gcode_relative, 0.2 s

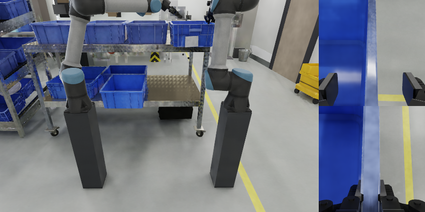R 699 -438 648, 57 0 -82, 0 -100 0, 10. L 430 -159 715, 0 -82 -57, -100 0 0, 60. Camera -1045 -3 758, 89 -1 -45, -1 -100 0

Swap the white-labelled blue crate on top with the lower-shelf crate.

T1 G91 G1 X0.0 Y0.0 Z0.0 A0.0 B0.0 C0.0 S0.0
T2 G91 G1 X0.1 Y-5.3 Z-8.1 A1.7 B-0.3 C-0.4 S59.8
